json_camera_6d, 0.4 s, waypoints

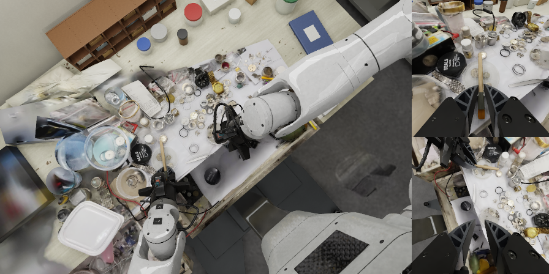R 61 6 783, -32 23 92, -32 -94 12, 20. L -131 106 864, -10 -53 84, 99 -17 2, 20. Camera 895, 0 -12 -99
{"right": {"position": [0.061, 0.006, 0.783], "rotation": [-0.889, 0.258, -0.379, -0.324, -0.938, 0.123], "gripper": 0.020}, "left": {"position": [-0.131, 0.106, 0.864], "rotation": [-0.129, -0.831, -0.541, 0.986, -0.165, 0.018], "gripper": 0.020}}

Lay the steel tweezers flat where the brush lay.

{"right": {"position": [0.061, 0.006, 0.783], "rotation": [-0.888, 0.258, -0.380, -0.325, -0.938, 0.122], "gripper": 0.021}, "left": {"position": [-0.133, 0.127, 0.830], "rotation": [-0.128, -0.831, -0.542, 0.986, -0.164, 0.018], "gripper": 0.020}}
